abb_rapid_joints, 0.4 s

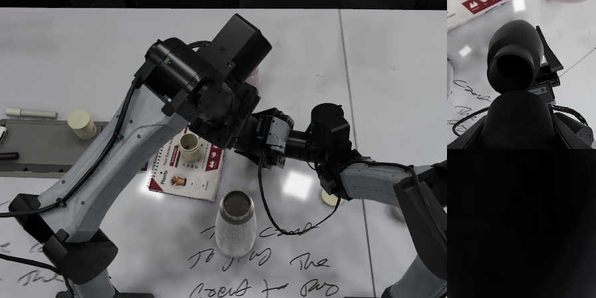R joints 26 103 42 41 -43 -34, 341 7 130, 32 92 -25, 92 -23 33, 75. L joints -43 104 124 -88 -1 -100, 282 27 296, 27 -25 -93, 79 -49 37, 44. Camera -47 33 900, 42 2 -91, 2 -100 -1
T_ROB_R: MoveAbsJ [26.3,103.1,42.0,41.1,-43.2,-33.9], vmax, fine, tool0;
T_ROB_R: g_MoveTo 74.5;
T_ROB_L: MoveAbsJ [-43.2,104.2,124.4,-88.4,-0.6,-100.5], vmax, fine, tool0;
T_ROB_L: g_MoveTo 44.4;

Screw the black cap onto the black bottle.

T_ROB_R: MoveAbsJ [26.4,103.2,42.0,41.0,-42.9,-33.8], vmax, fine, tool0;
T_ROB_R: g_MoveTo 33.9;
T_ROB_L: MoveAbsJ [-40.9,101.9,119.7,-84.7,0.2,-98.4], vmax, fine, tool0;
T_ROB_L: g_MoveTo 39.1;
